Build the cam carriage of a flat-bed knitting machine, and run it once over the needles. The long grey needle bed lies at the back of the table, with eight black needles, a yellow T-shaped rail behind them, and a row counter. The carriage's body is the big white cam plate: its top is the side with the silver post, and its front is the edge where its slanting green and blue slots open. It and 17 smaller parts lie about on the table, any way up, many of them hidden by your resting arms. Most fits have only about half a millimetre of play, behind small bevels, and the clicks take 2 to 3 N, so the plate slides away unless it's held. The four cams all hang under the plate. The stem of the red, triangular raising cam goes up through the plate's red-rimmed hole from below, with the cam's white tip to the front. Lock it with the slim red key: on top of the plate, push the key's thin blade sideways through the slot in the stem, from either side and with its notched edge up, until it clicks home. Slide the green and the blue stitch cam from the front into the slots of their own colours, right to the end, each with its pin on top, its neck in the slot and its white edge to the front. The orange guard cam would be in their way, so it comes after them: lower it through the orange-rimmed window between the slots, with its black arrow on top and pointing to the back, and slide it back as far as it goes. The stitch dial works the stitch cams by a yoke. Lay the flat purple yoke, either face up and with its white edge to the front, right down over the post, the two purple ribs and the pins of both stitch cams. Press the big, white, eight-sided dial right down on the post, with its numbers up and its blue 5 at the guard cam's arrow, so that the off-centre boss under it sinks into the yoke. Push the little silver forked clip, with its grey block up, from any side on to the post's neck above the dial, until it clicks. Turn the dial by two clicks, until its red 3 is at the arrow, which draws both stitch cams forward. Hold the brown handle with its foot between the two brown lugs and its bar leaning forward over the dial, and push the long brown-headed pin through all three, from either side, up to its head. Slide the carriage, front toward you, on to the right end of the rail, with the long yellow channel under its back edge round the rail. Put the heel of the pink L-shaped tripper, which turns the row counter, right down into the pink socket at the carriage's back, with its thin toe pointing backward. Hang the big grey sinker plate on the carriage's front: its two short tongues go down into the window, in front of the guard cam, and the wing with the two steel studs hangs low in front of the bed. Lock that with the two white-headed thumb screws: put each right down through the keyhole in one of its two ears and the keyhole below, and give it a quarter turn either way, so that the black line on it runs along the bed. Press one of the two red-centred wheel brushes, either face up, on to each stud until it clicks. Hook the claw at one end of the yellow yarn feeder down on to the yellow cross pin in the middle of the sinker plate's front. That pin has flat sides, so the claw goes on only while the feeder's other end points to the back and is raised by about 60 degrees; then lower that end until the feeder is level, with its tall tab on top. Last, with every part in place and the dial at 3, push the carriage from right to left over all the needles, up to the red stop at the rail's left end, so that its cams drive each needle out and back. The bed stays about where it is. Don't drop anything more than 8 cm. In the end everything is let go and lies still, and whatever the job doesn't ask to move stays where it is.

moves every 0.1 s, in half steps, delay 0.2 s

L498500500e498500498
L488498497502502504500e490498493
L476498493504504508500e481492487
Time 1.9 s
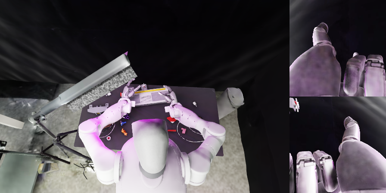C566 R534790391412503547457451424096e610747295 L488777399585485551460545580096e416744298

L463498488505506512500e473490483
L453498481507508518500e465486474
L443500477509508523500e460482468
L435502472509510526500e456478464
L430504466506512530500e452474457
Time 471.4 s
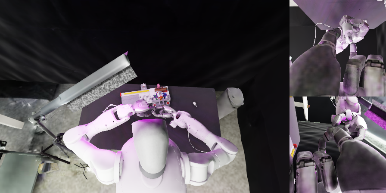C566 R520779338404501471525452416017e623752271 L515771339555583502563456564037e401738286

L506506500
L504506500500504502500
L504506500500506502500
L506504500
L506506500
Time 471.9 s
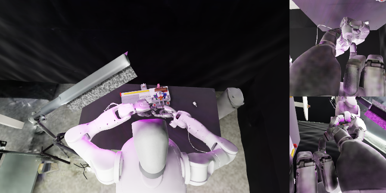C566 R520779338404501471525452416017e623752271 L516772339554584500566457562037e403739288

L504506500
L504506500
L504506500
L504506498
L502504498
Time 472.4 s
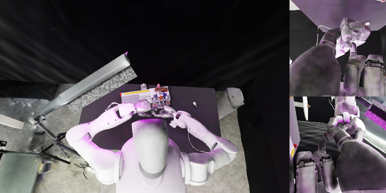C566 R520779338404501471525452416017e623752271 L517774339554584499567458561037e404739289

L500502500500500502462
L500500500500500502462
L500500500500500500485
L500500502500500500485
L500500502500500500485
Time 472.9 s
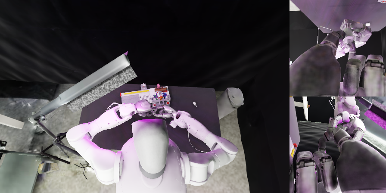C566 R520779339404501472525452416017e623752271 L518774339553585499568458561018e404740289

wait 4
R500500500500500500524
R500500500500500500524
R500500500500500500518
hold
hold
hold
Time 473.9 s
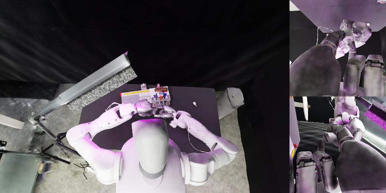C566 R520779338404501471525452416036e623751271 L518775339553585499567458561018e404739289

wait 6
R512500503e502496498
R532500510e508490494
R536500510e508488494
R518498505e504494498
R504498502
hold
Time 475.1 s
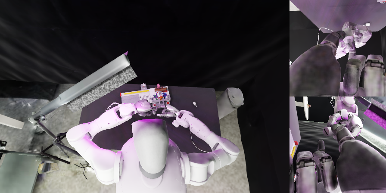C566 R525779340404501472524452416036e624750270 L518775339553585499568458561018e404739289

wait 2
L490494505498492498490e490490493
L463480520490474495490e471468480
L438472531486458495490e460454468
L445478525488464495490e468462470
L473492511494484498490e487484485
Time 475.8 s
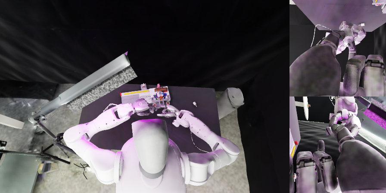C566 R525779340404501472525452416036e624750270 L513772342555584502558460571018e401736287

L494500504
hold
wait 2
R498500502498498504500e496506502
R495504512493496514500e481524509
R491508522487494523500e465544514
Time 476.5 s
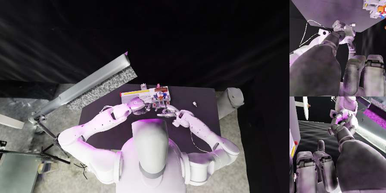C566 R525779340404500471525452416036e623751270 L508770344556583505549462579018e397732283

R489510527482494533500e449558515
R488508529480494541500e437564515
R493510526480494545500e431564512
R497510520480496543500e434556506
R497510514484498535500e444542503
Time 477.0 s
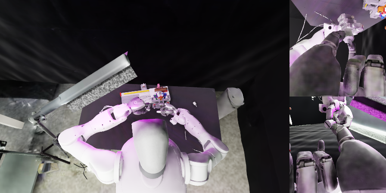C566 R523781347410470469543450425036e613762273 L508770344556583505549462579018e397732283

R500508508491500524500e464526502
R500502502495500510500e486510499
hold
hold
hold
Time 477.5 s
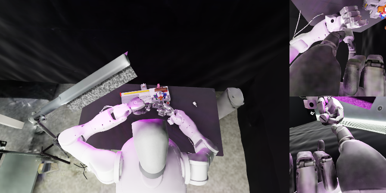C566 R523782349419448472554453430036e602771274 L508770344556583505549462579018e397732283

hold
R478488495e498502498
R439462481e498504492
R433458474e499506490
R469480486e500502494
R496496498
hold
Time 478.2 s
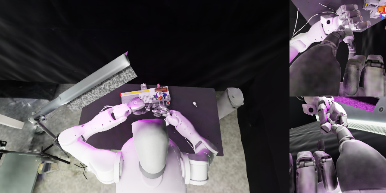C566 R514776346419448471555454430036e602771273 L508770344556583505549462579017e397732283

hold
hold
R496500500502502500500
R492498500502504500500
R492496498502504500500
R494496498502504500500
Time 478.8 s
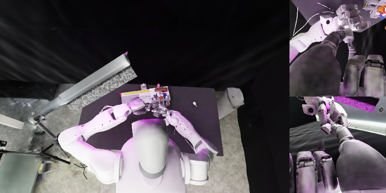C566 R513776346419448472554454430036e602771272 L508770344556583505549462579017e397732283

R494498498502504500500
R494498498502504500500
R494496498502504500500
R494496498502504500500
R490496497
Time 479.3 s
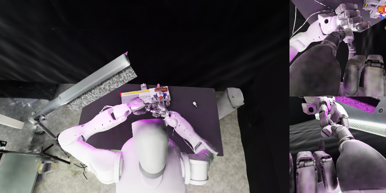C566 R511775345418449474551455427036e602772271 L508770344556583505549462579017e397732283

R486492495
R492494498500500500463
R498500500500500498463
R500502500500500498485
R500502500500500500485
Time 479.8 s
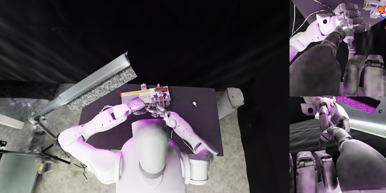C566 R509773345418449475550456426018e602772271 L508770344556583505549462579017e397732283

R500502500500500500485
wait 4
L500500500500500500524
L500500500500500500524
L500498500500500500518
hold
hold
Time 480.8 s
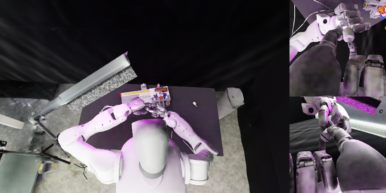C566 R509774345418449475550455426018e602772271 L508770344556583505549462579035e397732283

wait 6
L494492500e496494496
L482474499e489486487
L480470499e487484485
L490484499e494492492
L498496500
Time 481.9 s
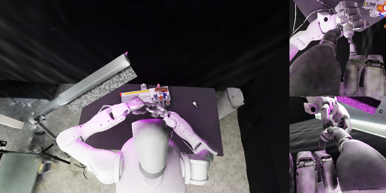C566 R509774345418449475550455426018e602772271 L505766344556583505549462579036e396730282

hold
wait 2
L485482509500496502500e494492492
L457450522496488504500e483476479
L451442523496484504500e481472475
L473470513500492502500e491486485
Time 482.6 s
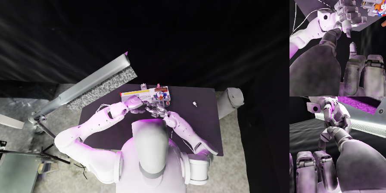C566 R509774345418449475550455426018e602772271 L502762345555584506547464580036e395729280

L494494502
hold
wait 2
L465544518496488502500e495506486
L394630536489470509500e486512459
L376650527487468513500e484510453
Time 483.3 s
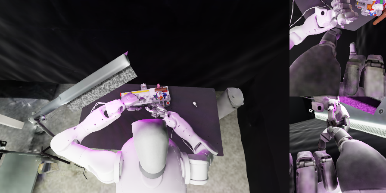C566 R509774345418449475550455426018e602772271 L496758348553584508542465584036e392726277

L436578505494484508500e493502478
L488516499
hold
hold
hold
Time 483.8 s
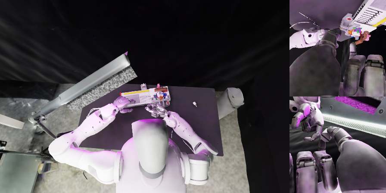C566 R509774345418449475550455426018e603771271 L479779353546588511530472591036e390727270

R506498496515496483490e523478515
R528502494545488450490e562434539
R544504498551490447490e568422540
R528502504525496473490e535460516
R506502500504498494490
hold
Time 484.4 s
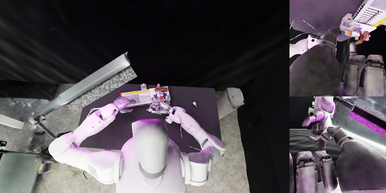C566 R514774344410481461543462418018e611762277 L479779353546588511530472591036e390727270

hold
hold
R498504502502500498490e500500502
R488514507508502492490e493498512
R473524515517502485490e487496525
R463534522527500479490e480492539
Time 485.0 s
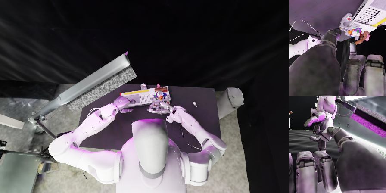C566 R514775344410485460543463417018e611761278 L479779353546588511530472591036e390727270

R456540530537498474490e473488551
R452544533546498468490e469480558
R452546537556494465490e466472564
R456544542564488463490e460464568
R463538546572484462490e458456568
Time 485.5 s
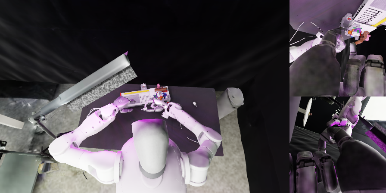C566 R503786351411521460537483409018e605757290 L479779353546588511530472591036e390727270

R473534551578478460490e458448566
R487526555580472458490e457440564
R499518558580466456490e457434558
R511510563578462458490e459432550
R521500563572462460490e462432542
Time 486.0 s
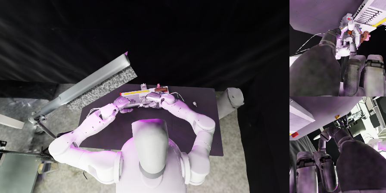C566 R497797364436574480557528423018e594744307 L479779353546588511530472591036e390727270

R531492564564464459490e466434532
R535486560556466463490e471440524
R533482550546470468490e475450517
R526484537531478476490e481464511
R517490523517488485490e488480505
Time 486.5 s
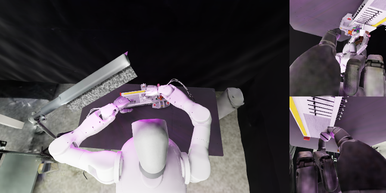C566 R504797380469594516589535469018e585728316 L479779353546588511530472591036e390727270

R506496508506496494490e496492502
hold
hold
hold
hold
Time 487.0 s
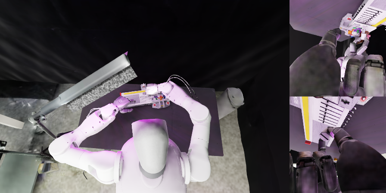C566 R507795384476594525593529480018e583723318 L479779353546588511530472591036e390727270

R506504500506496494490e502494500
R522514497521484481490e506476500
R542520494536474468490e512460501
R552520493540468464490e516452497
R551518489534468470490e514456497
R535510490521478481490e510470497
R514502497508492494490e504488498
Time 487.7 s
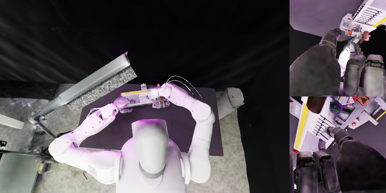C566 R516799383490589545599509505018e585716317 L479779353546588511530472591036e390727270

hold
hold
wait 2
R500506498500500502490
R500510496500500504490
R500512496500500506490
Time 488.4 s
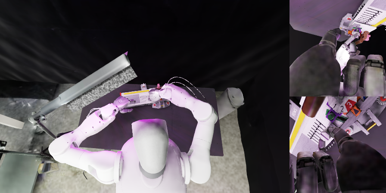C566 R519800382491586550599503512018e586712317 L479779353546588511530472591036e390727270

R500506498e482482505
R500506498e476474507
R498506500
R500506498
R500506500
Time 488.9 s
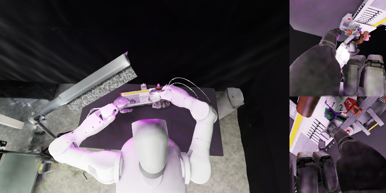C566 R519802382488586550599506512018e584710318 L479779353546588511530472591036e390727270

R500508500e484492503
R500508500e482490505
R498504500
R500506500
R500508500
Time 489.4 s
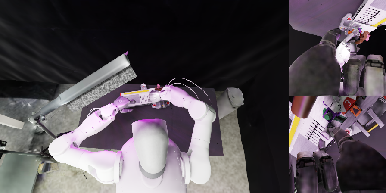C566 R519804382489586550599506512018e582710318 L479779353546588511530472591036e390727270

R500506500
R498506500
R498508500
R500508498
R500508498e488496503
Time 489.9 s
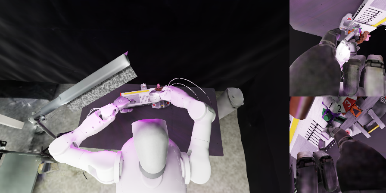C566 R519805382488586550599506512018e581711318 L479779353546588511530472591036e390727270

R500506498e488494503
hold
hold
hold
hold
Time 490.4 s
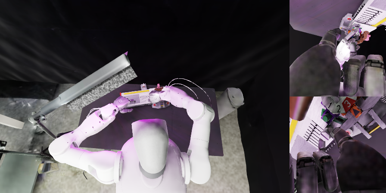C566 R519806382488586550599506512018e580710319 L479779353546588511530472591036e390727270

hold
R500504500
R500506500
R500506500
R500506500
R500508500
R500504500
R500504500
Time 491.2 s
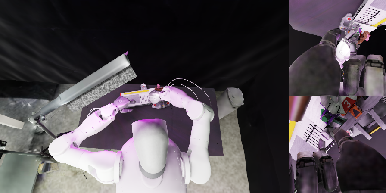C566 R519808382488586550599506512018e579711319 L479779353546588511530472591036e390727270

R500504500
hold
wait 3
R500502500500510500490
R500502498500522500490
R500502498500526500490
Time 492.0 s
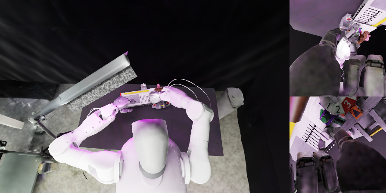C566 R519808382489586550599507511018e579711319 L479779353546588511530472591036e390727270

R500502498500526500490
R500502498500526500490
R500502498500526500490
R500502498500526500490
R500502500500528500490
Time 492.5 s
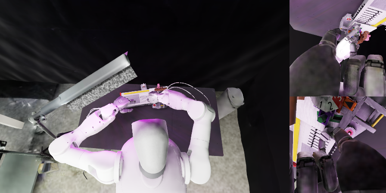C566 R519808382501585552599507487018e580709319 L479779353546588511530472591036e390727270

R500502500500530500490
R500502498500530500490
R500502498500528500490
R500502498500528500490
R500502498498528500490
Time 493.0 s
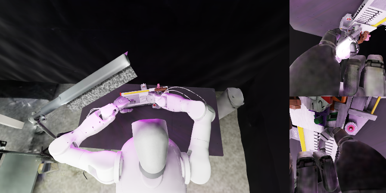C566 R518808382514585551592507462018e580709319 L479779353546588511530472591036e390727270

R500502500498528500490
R500502500500530500490
R500502498500530500490
R500502498500516500517
R500502498500504500517
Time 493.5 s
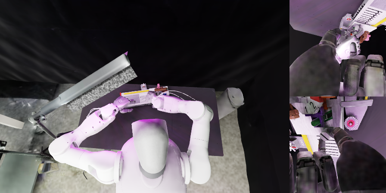C566 R518808382527585545578508438018e579710319 L479779353546588511530472591036e390727270

R500502500498500500513
hold
hold
hold
hold
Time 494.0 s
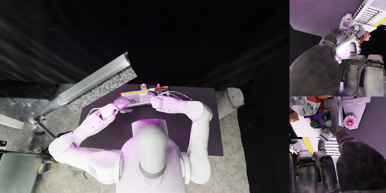C566 R518809381529585543576507435030e578711319 L479779353546588511530472591036e390727270

R502500500502486500500
R502502500502470500500
R504502500502466500500
R504500502502468500500
R504500502500468500500
R504500502500466500500
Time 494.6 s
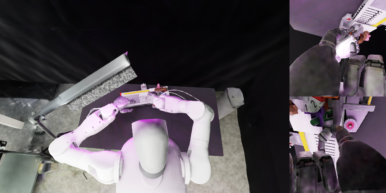C566 R518809381519585549587508452030e580710319 L479779353546588511530472591036e390727270

R504498500500466500500
R504498500500466500500
R502500502500466500500
R502502502500466500500
R502500500500466500500
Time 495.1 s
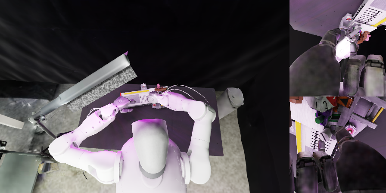C566 R519809382502585553598509482030e581710318 L479779353546588511530472591036e390727270

R502500500498466498500
R502500500500480498469
R500502498500496500469
R500502500500500500485
R500500500500500500485
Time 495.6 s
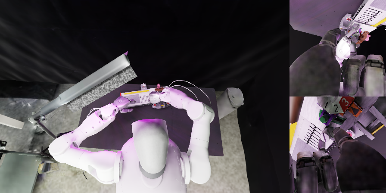C566 R519809382490585551599508506018e580712319 L479779353546588511530472591036e390727270

R500500500500500500485
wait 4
R500500500500512500490
R500500500500522500490
R500500498500526500490
R500500498500526500490
R500500500500526500490
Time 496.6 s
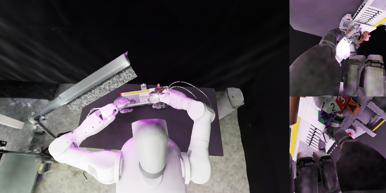C566 R519809382495585552600508495018e581711319 L479779353546588511530472591036e390727270

R500502500500528500490
R500502498500530500490
R500502498500530500490
R500502498500530500490
R500502498500530500490
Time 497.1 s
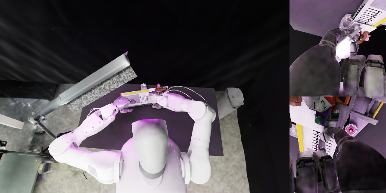C566 R519809382509585552595509469018e581710318 L479779353546588511530472591036e390727270

R500502500500530500490
R500502500500530500490
R500502498500530500490
R500502498500530500490
R500502498498518498517
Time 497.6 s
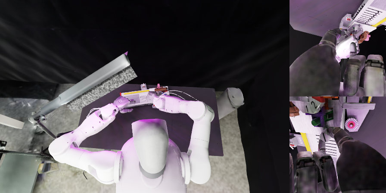C566 R518809382523585548582509444018e580711319 L479779353546588511530472591036e390727270

R500502498498504498517
R500502498500500500513
hold
hold
hold
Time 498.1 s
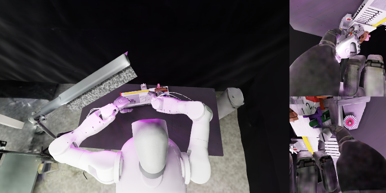C566 R518809381528585545576509436030e579711319 L479779353546588511530472591036e390727270

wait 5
R496486494e502490498
R489462481e508472496
R487456479e508470496
R492478492e504486498
R500496500
R500500500
